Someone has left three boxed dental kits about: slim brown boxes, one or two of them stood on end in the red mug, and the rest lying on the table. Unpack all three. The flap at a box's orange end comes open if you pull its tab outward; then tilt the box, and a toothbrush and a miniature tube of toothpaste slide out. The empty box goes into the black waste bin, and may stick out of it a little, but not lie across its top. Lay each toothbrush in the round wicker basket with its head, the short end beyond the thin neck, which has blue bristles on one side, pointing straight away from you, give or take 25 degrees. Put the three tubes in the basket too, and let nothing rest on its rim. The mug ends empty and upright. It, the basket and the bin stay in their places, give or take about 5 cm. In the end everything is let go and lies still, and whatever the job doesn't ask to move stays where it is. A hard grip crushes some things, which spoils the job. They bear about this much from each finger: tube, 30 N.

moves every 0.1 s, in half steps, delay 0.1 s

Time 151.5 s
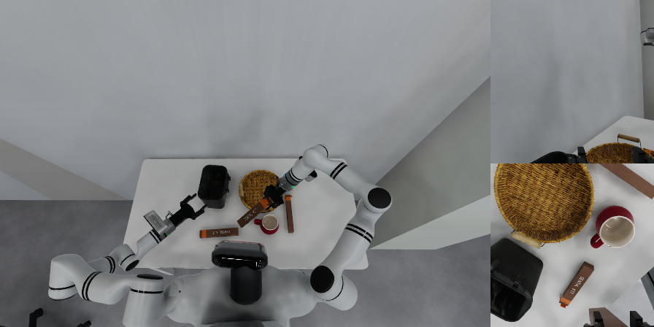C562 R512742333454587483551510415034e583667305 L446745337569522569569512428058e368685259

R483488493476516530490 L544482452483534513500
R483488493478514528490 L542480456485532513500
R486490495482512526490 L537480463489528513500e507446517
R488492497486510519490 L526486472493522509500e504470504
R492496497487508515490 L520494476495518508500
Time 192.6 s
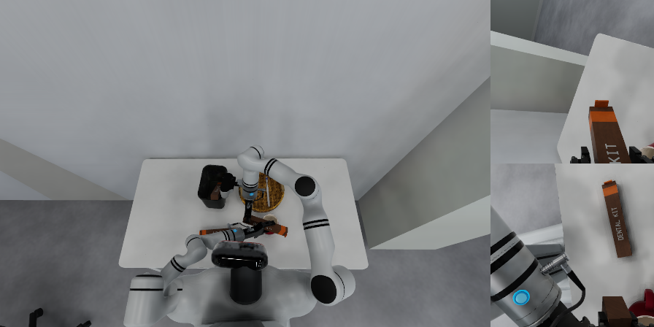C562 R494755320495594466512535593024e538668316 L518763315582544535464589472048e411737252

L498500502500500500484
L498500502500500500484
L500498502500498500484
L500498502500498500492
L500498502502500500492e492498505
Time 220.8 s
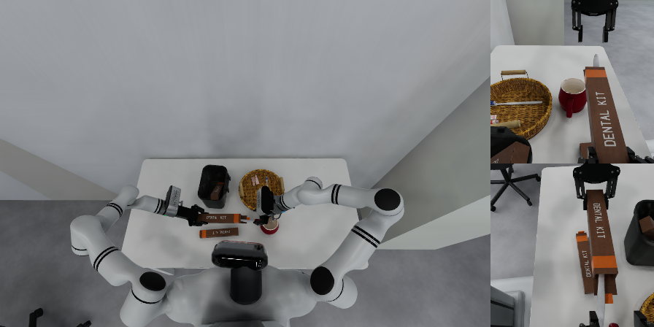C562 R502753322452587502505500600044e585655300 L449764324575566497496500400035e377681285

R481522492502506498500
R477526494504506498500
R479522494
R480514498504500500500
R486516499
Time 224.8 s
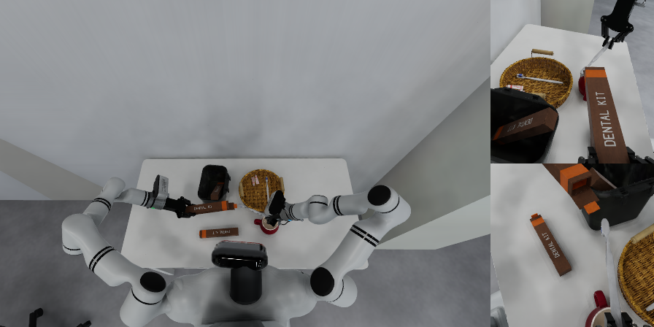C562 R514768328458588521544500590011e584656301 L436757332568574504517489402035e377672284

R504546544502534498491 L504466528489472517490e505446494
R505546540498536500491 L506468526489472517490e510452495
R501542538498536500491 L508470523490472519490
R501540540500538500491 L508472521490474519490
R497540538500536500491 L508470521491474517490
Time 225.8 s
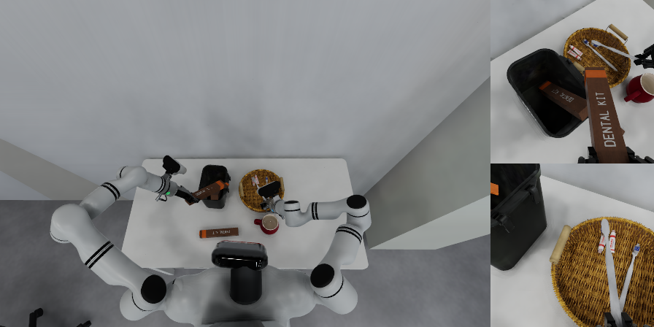C562 R515786352481587545591499541011e579691308 L439745341536593512571481432035e386649286

R503538530500538500491 L511476515489474517490e530494526
R502542528498536500491 L509482513487474517490
R500544526498534502491 L509482513487474517490
R496554522500524502491 L511480513489476515490
R494566519500514500491 L511482511489478515490e539508535
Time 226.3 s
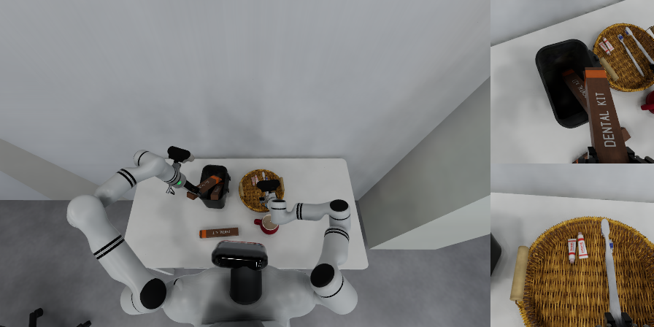C562 R517796361496587550600500509011e569704308 L440740345519598508589486456035e396646293

R495554508498506502491 L509488507493484511490e522518528
R494552502 L506492505491482511490
R496560504 L502490506485474515490
R498550498 L513488513487474515490
R494530495 L515496511487476515490e561528539
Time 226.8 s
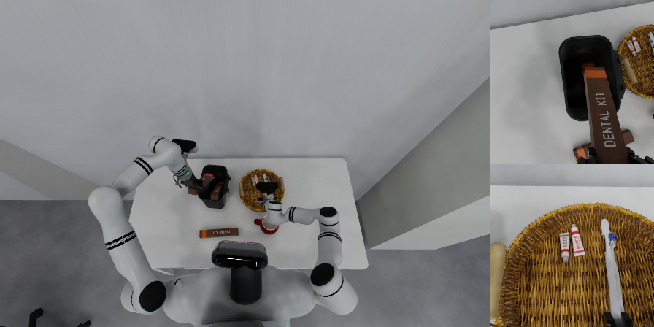C562 R517810364498587550600500504011e563713305 L441736348506600501597494478035e406648301

R496512496500500500517 L511528515489484511490e547548538
R500506498500500498517 L507562517493490507490
R498502498500500500514 L503576516496494504490
L506574518
L504572518
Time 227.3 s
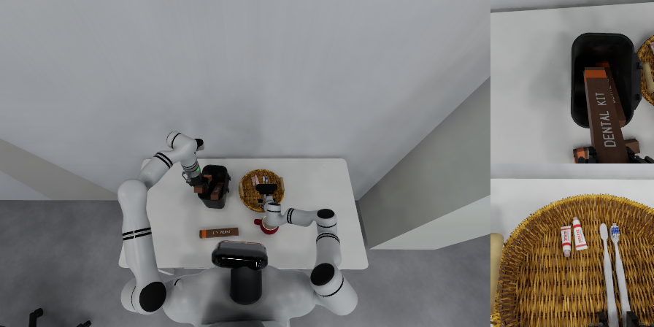C562 R517813364498587549600500504026e562715304 L443747352500600496600500490035e416658308

L501546510e507544511
R500490496 L503548512e509548511
R499480494 L499562516
R504476498 L501568514
R505456492 L505560512
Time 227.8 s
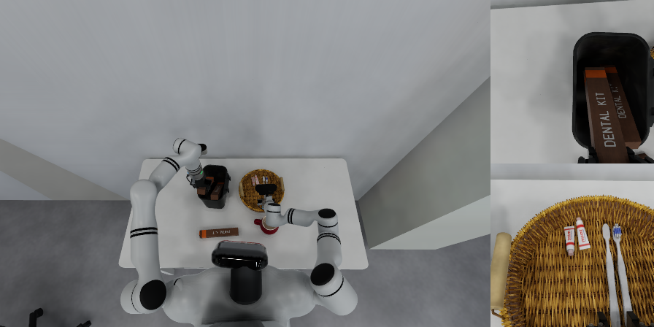C562 R516810363497587549600501505026e563714305 L443761357500600496600500490035e419669311

R503436484500500500500 L503556514
R503442488 L503546510
R503448488502492498531 L504534506
R492444479502484500531 L504528506
R482456475502474502520 L500516504500500500514
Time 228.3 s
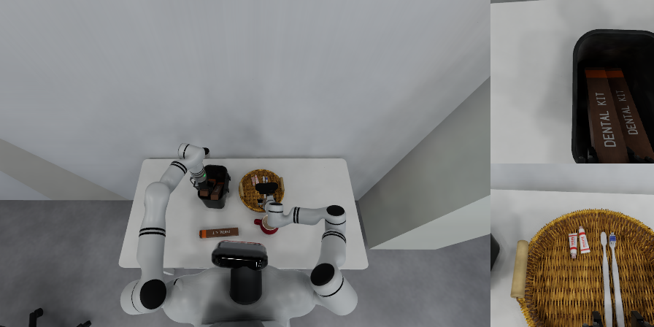C562 R515797358495587549600501510045e569709306 L444772359500600495600500490035e425677313

R482474477504468502505 L500506500498500500513
R480486472502466502500 L500500500500500500510
R478488472502464502500 L504500500
R476490474502464504500 L502484500
R476492472502464504500 L498470498
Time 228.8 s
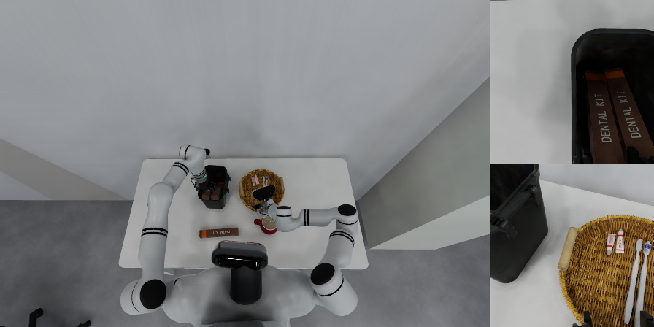C562 R508791351478585547592502540057e577704304 L444773359500600495599500490046e426678313

R478496472502466502500 L500448496
R476496472502466502500 L501430494
R487498483500480502500 L502448498
R485500483500480504500 L500464500
R478502476502468502500 L502468496
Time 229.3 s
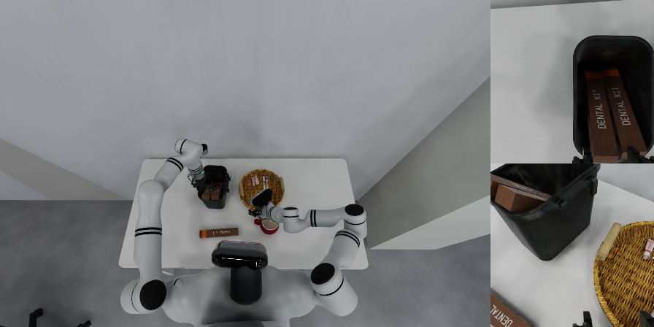C562 R501790344463584540577503564057e581700304 L443762358499600495600500490046e422671312

R474504472502464502500 L502474500
R474504476502466504500 L502488502
R472508476502466504500 L504498502
R472510476504464504500 L504498502
R470510476504464504500 L504498500
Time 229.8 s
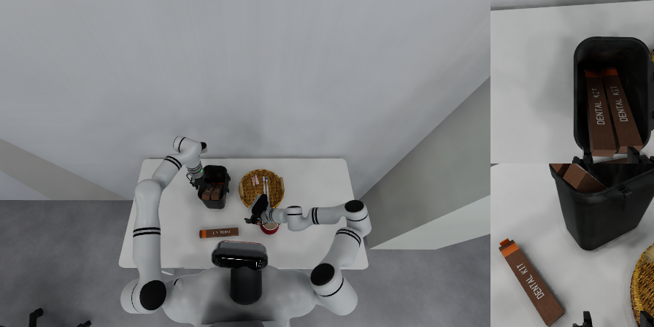C562 R495793336450582528552503585057e580695306 L443759358499600495600500490046e422669312

R468514475502466504500
R466514477502464504500
R462516473502462506500
R458512479504464506500
R460512479504468506500
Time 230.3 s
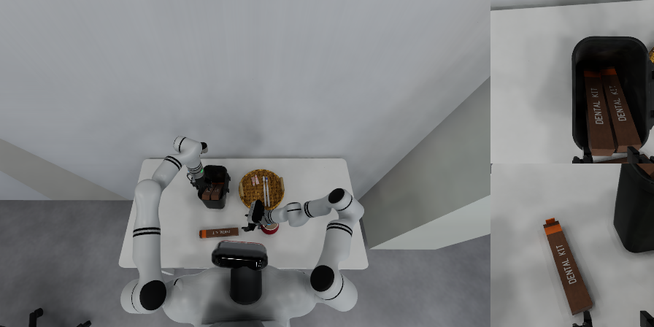C562 R489799329442581512523502597057e568688313 L444759357500600495599500490046e422669312

R466508483502476504500
R477508484502480502500
R479508486502482502500
R483510487500484502500
R485508489500486502500
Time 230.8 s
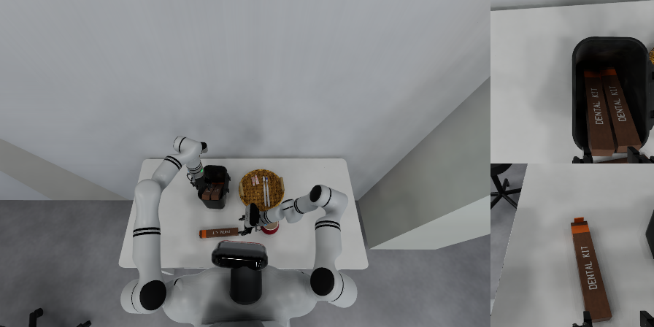C562 R484802325439579502504501600057e555687317 L444759358500600495599500490046e422669312

R487506491502488502500
R491502493502494502500
R494504495502494500500
R493506493500492500500
R491506493500490500500
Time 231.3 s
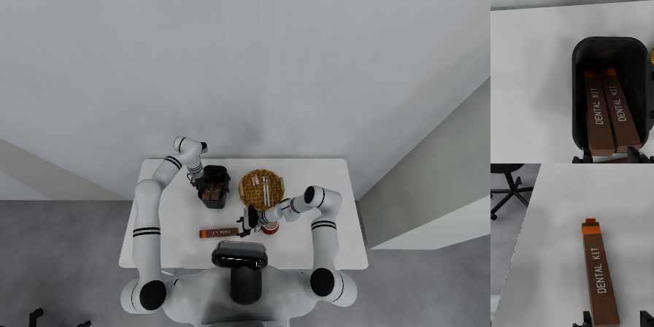C562 R482803323439579498497500600057e551688317 L444759357500600495599500490046e422669312

R494502497500494502500
R496500498
hold
hold
hold
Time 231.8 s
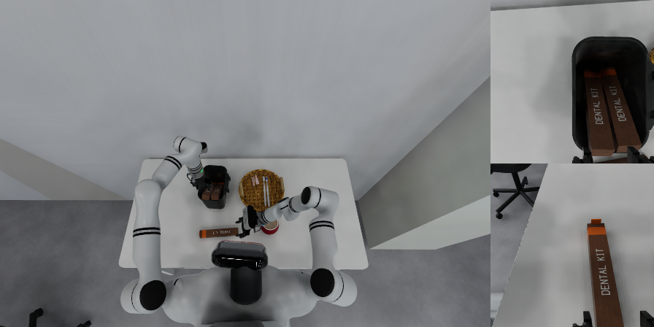C562 R481804322438578496493500600057e549689317 L444759357500600495599500490046e422669312

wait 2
R494508501
R486516499
R475530494
R467542493
R465544491
R467540487
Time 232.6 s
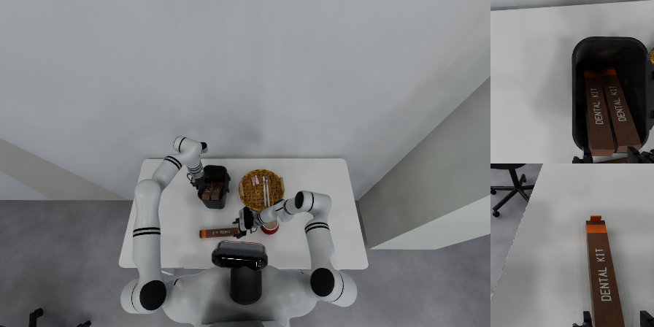C562 R476810323438579496493499600057e544695316 L444759357500600495599500490046e421669312

R475528490
R483520491
R492510495500500500492 L505492492500496500492
R498504496500500498492 L511486483500490500492
R500500500500500500484 L520470470500480500484
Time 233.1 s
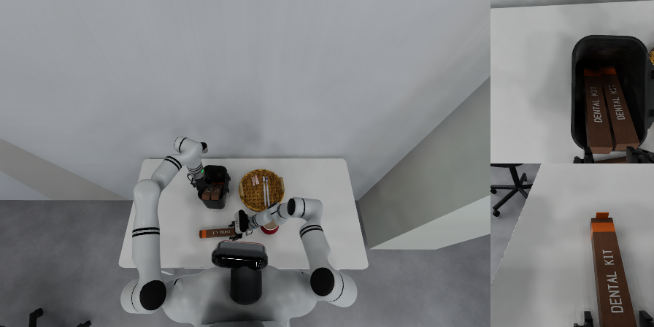C562 R471816322438579496493500600053e539701313 L444758356500600495600500493042e421668312

R498498500500500500484 L527460460500470500484
R498498500500502500484 L518472474500484500484
R498498500498502500484 L516470475502482500484
R500498502498500500484 L525464462502468502486
R500500504502500500484 L520472472500480500489
